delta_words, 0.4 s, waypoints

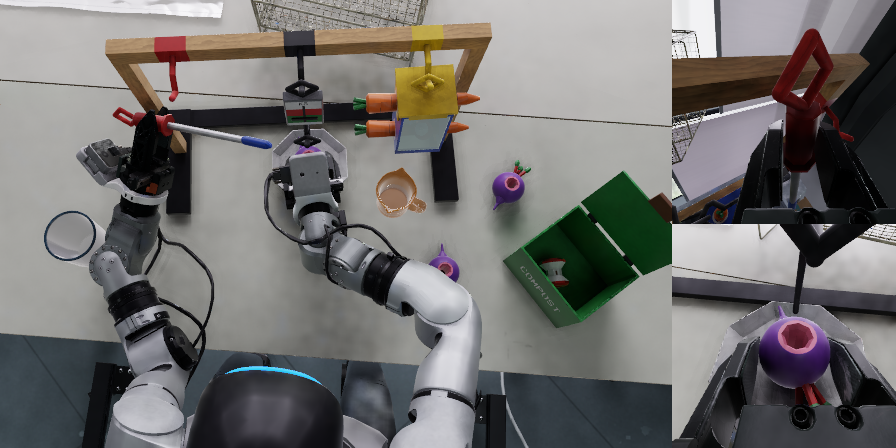R -40 885 323, -12 46 88, 99 -1 14, 48. L -220 717 317, 31 -61 73, -32 -79 -52, 18. Camera 927, 0 97 25, 100 0 0

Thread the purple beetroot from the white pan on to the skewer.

R right 1 up 1 tipaway 0 close 44 L right 0 tipaway 0 close 17
